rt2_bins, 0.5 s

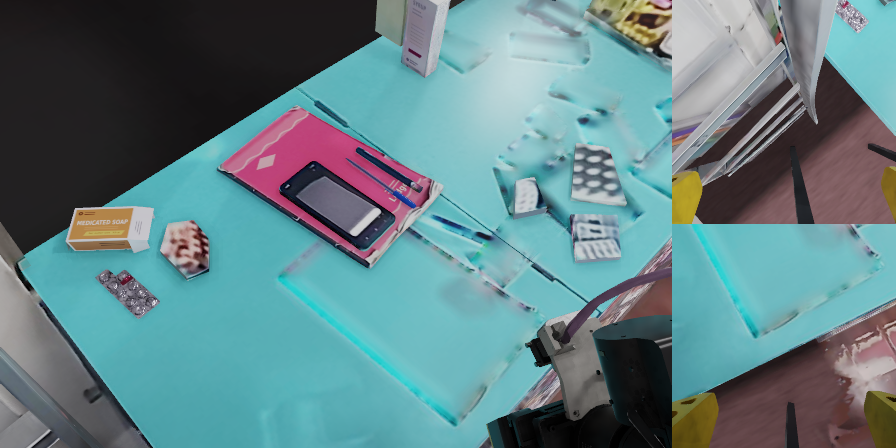R 260 -243 141, 54 14 -83, 25 -97 0, 77. L 273 351 307, 43 -1 -90, -1 -100 1, 94. Camera 68 -33 698, 61 -4 -79, -7 -100 0

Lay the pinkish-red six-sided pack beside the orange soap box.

0 128 128 128 128 128 128 43 128 128 128 128 128 128 0
